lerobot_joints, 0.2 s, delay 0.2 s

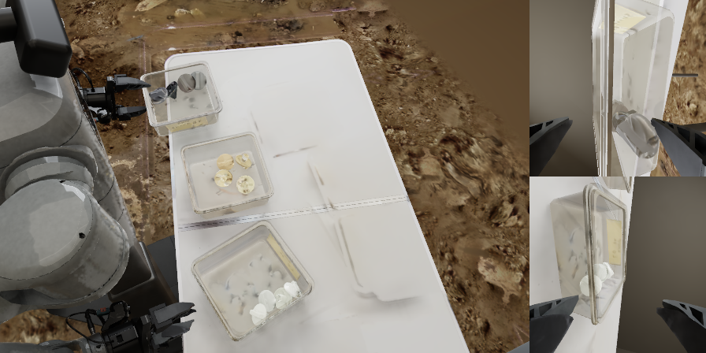R joints 6 87 -87 -111 -89 -3 -50, 80 -218 115, 96 6 -26, 26 1 97, 79. L joints -36 69 64 -79 81 -33 48, 178 426 60, 97 -14 -21, -21 3 -98, 78. Camera 118 -476 976, 23 48 -85, 90 -43 0
{"right_j1.pos": 6.2, "right_j2.pos": 86.5, "right_j3.pos": -87.0, "right_j4.pos": -111.1, "right_j5.pos": -88.8, "right_j6.pos": -2.5, "right_j7.pos": -49.5, "right_grip.pos": 100, "left_j1.pos": -36.5, "left_j2.pos": 69.1, "left_j3.pos": 64.0, "left_j4.pos": -79.2, "left_j5.pos": 80.8, "left_j6.pos": -33.0, "left_j7.pos": 48.2, "left_grip.pos": 99}

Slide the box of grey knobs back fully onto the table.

{"right_j1.pos": 6.2, "right_j2.pos": 86.5, "right_j3.pos": -87.0, "right_j4.pos": -111.1, "right_j5.pos": -88.8, "right_j6.pos": -2.5, "right_j7.pos": -49.5, "right_grip.pos": 100, "left_j1.pos": -40.5, "left_j2.pos": 67.9, "left_j3.pos": 66.1, "left_j4.pos": -81.7, "left_j5.pos": 77.3, "left_j6.pos": -31.0, "left_j7.pos": 41.7, "left_grip.pos": 100}
